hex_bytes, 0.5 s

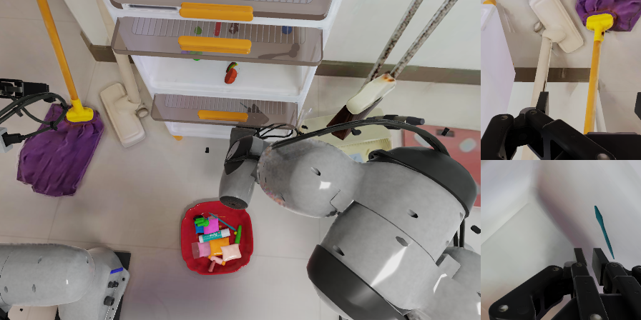R 38 865 466, 15 38 91, -70 69 -17, 16. L -438 565 353, 2 86 50, -100 -1 7, 89. Camera 969, 0 94 33, 100 0 0

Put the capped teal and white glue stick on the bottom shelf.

7AE7AF58384B7AF7FED29800800800800800800005
